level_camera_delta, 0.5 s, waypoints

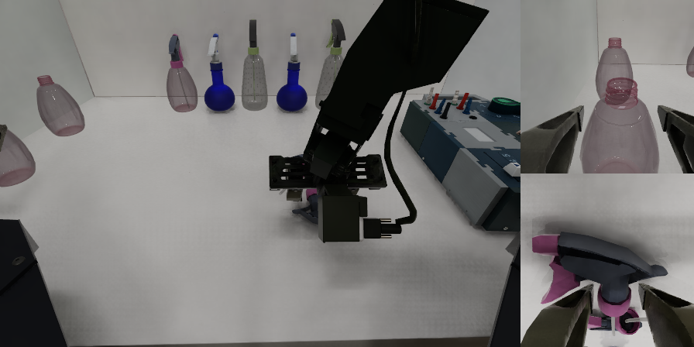R 86 289 324, 1 88 47, -100 1 1, 41. L -484 209 406, -2 5 100, 100 -1 2, 67. Camera 310, -1 60 80, 100 1 0

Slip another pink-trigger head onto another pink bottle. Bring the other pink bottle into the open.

R500500501500501500459 L499500503500501500460
